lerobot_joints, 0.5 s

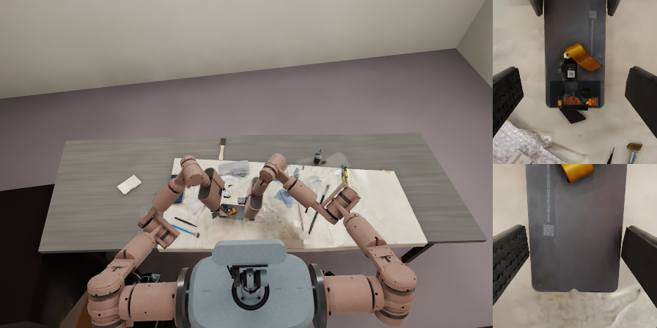R joints -30 98 41 -66 48 99 -26, 431 6 75, 3 25 -97, 99 -15 -1, 71. L joints -136 -97 134 -93 -47 110 32, 445 96 123, -5 -34 -94, -99 15 0, 81. Camera -172 2 1315, 57 0 -82, -3 -100 -2
{"right_j1.pos": -30.3, "right_j2.pos": 98.4, "right_j3.pos": 40.9, "right_j4.pos": -66.5, "right_j5.pos": 48.2, "right_j6.pos": 98.9, "right_j7.pos": -26.3, "right_grip.pos": 87, "left_j1.pos": -136.0, "left_j2.pos": -96.6, "left_j3.pos": 134.5, "left_j4.pos": -92.8, "left_j5.pos": -47.3, "left_j6.pos": 110.3, "left_j7.pos": 31.9, "left_grip.pos": 99}

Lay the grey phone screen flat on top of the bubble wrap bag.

{"right_j1.pos": -30.3, "right_j2.pos": 98.4, "right_j3.pos": 40.9, "right_j4.pos": -66.5, "right_j5.pos": 48.2, "right_j6.pos": 98.9, "right_j7.pos": -26.3, "right_grip.pos": 37, "left_j1.pos": -132.6, "left_j2.pos": -95.0, "left_j3.pos": 138.4, "left_j4.pos": -90.2, "left_j5.pos": -45.2, "left_j6.pos": 104.0, "left_j7.pos": 33.8, "left_grip.pos": 100}
